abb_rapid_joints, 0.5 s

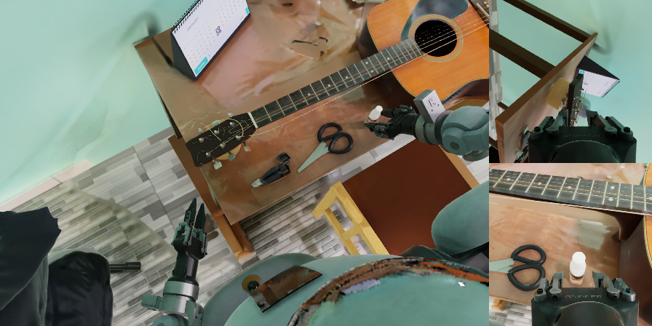R joints -62 2 -39 99 78 8 6, 308 -472 43, 57 9 -82, 16 -99 0, 48. L joints 97 -63 -3 -93 -125 15 21, 331 30 94, 77 -61 -17, 43 30 85, 31. Camera 99 43 1111, 25 -15 -96, -51 -86 0
T_ROB_R: MoveAbsJ [-62.3,1.9,-38.8,99.0,77.9,7.6,6.4], vmax, fine, tool0;
T_ROB_R: g_MoveTo 48.1;
T_ROB_L: MoveAbsJ [96.8,-62.8,-2.8,-93.0,-124.6,15.1,20.8], vmax, fine, tool0;
T_ROB_L: g_MoveTo 30.7;

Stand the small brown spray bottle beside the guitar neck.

T_ROB_R: MoveAbsJ [-64.9,-14.8,-43.0,111.8,82.1,15.8,4.7], vmax, fine, tool0;
T_ROB_R: g_MoveTo 48.0;
T_ROB_L: g_MoveTo 30.9;
